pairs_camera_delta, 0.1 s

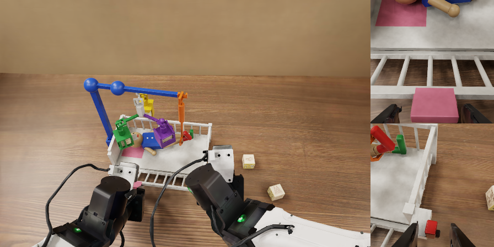R 74 118 659, 0 -30 95, 100 -5 -2, 25. L -134 168 690, 13 -22 97, 99 9 -12, 44. Camera 703, -4 -60 -80

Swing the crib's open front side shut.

R: grip=+1 | L: position x=+1 y=-3 z=-1 rotation rx=+0.7 ry=+0.2 rz=+0.0 grip=-5
